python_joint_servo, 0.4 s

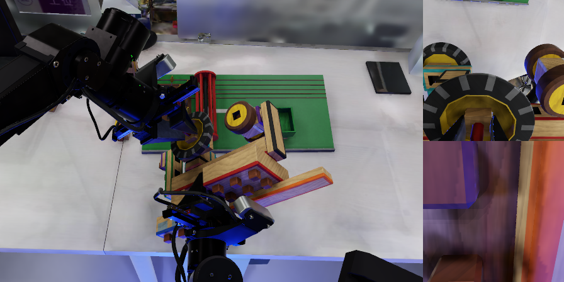R joints 67 109 39 80 64 41, 291 2 163, 100 7 4, 8 -65 -76, 31. L joints -25 101 99 -58 32 -42, 349 42 219, 13 -65 -75, 10 -74 66, 19. Camera -1 -2 701, 57 1 -82, 8 -100 4
right.servo_j([1.177, 1.910, 0.688, 1.393, 1.118, 0.711])
right.gripper.move(0.031)
left.servo_j([-0.438, 1.756, 1.727, -1.013, 0.552, -0.727])
left.gripper.move(0.019)

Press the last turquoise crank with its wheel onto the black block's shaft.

right.servo_j([1.190, 1.896, 0.714, 1.441, 1.038, 0.710])
right.gripper.move(0.000)
left.servo_j([-0.440, 1.720, 1.599, -0.920, 0.585, -0.748])
left.gripper.move(0.000)
